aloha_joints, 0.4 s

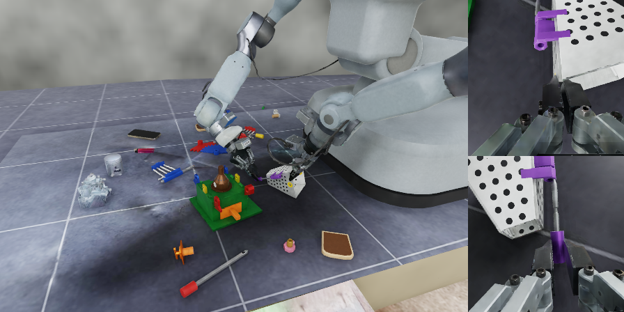R joints -27 69 -50 37 14 32 -65, 286 -57 22, -42 64 -64, 88 46 -12, 12. L joints 42 -42 56 -103 -37 33 -6, 216 50 70, 15 -41 -90, -90 -43 5, 3. Camera 642 747 584, -28 -83 -48, -95 31 0
[0.729, -0.735, 0.978, -1.791, -0.648, 0.575, -0.111, 0.03, -0.478, 1.201, -0.877, 0.645, 0.245, 0.562, -1.131, 0.12]

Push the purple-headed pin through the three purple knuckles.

[0.681, -0.735, 1.033, -1.792, -0.687, 0.561, -0.142, 0.00, -0.482, 1.191, -0.874, 0.700, 0.245, 0.536, -1.124, 0.00]
